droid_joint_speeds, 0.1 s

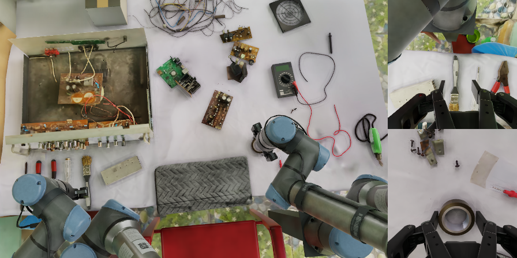R joints -39 -93 -139 -38 90 120, 330 -209 14, 0 0 -100, -94 -34 0, 67. L joints -42 -41 -145 -88 93 -138, 195 440 131, -7 -1 -100, -8 100 0, 48. Camera 171 52 1222, 20 -2 -98, -8 -100 0

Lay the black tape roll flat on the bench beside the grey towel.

[0.00, 0.36, 0.16, -0.51, 0.00, 0.00, 0.13, 0.00, 0.00, 0.00, 0.00, 0.00, 0.00, 0.45]
